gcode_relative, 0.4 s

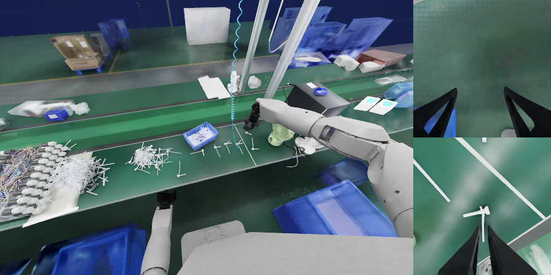R 694 -382 18, 0 0 -100, 76 64 1, 16. L 461 294 -320, 64 8 -76, -7 -98 -17, 89. Base. Head -12 53. Camera 169 47 710, 59 -12 -80, -20 -98 0

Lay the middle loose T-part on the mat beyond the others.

T1 G91 G1 X-1.6 Y10.4 Z43.8 A-0.3 B0.2 C0.4 S27.7
T2 G91 G1 X0.0 Y0.0 Z0.0 A0.0 B0.0 C0.0 S88.9
